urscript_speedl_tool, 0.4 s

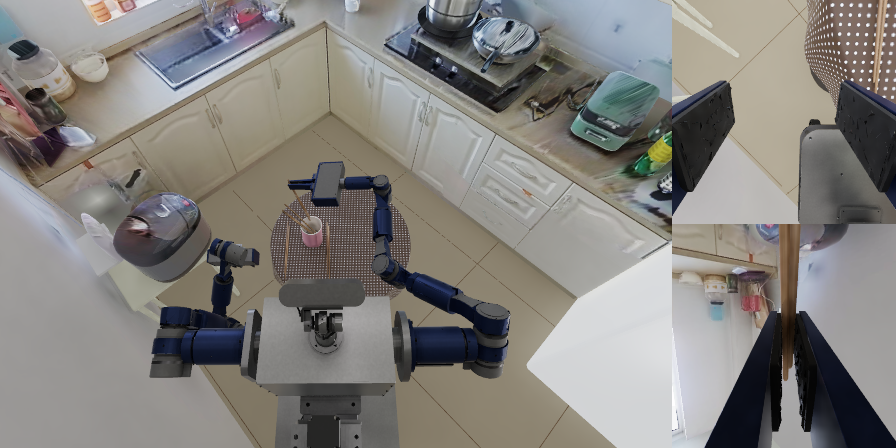R -172 1002 742, -96 22 15, -15 0 -99, 6. L -371 1230 553, 0 97 26, 100 0 1, 60. Camera 1381, -2 86 50, 100 2 0

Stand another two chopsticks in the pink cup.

speedl(in_tool([0.319, 0.003, 0.022, 0.00, 0.00, 0.00]), a=5) # right
rq_move(255) # right
speedl(in_tool([0.000, 0.000, 0.000, 0.00, 0.00, 0.00]), a=5) # left
rq_move(77) # left
